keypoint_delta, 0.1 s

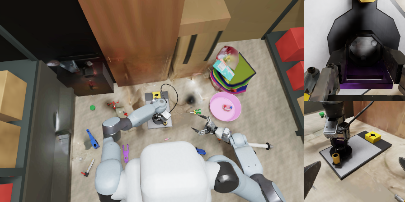R 280 1260 297, -79 35 50, 53 -1 85, 101. L 32 1436 370, 0 100 -1, -65 -1 -76, 46. Camera 1493, -1 94 34, 100 1 0

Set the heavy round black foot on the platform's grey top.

R500500500 L502498503509501513491500491
